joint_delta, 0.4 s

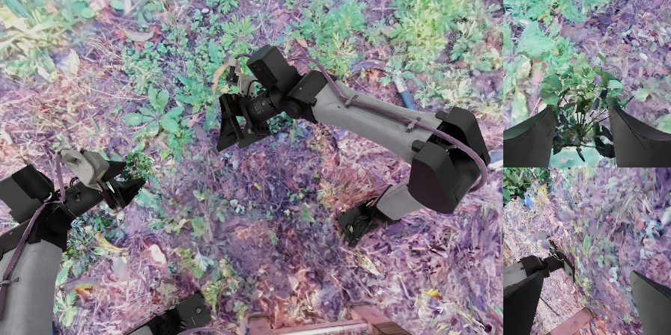R joints 21 101 71 -23 -46 39, 319 -39 316, 13 82 -56, 3 -57 -82, 87. L joints 2 94 62 -26 62 49, 356 186 328, 28 -87 -40, -94 -34 9, 50. Camera 145 -12 940, 16 -7 -99, -46 -89 -1

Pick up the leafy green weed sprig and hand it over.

R486487596307650302501 L580548585395427577460
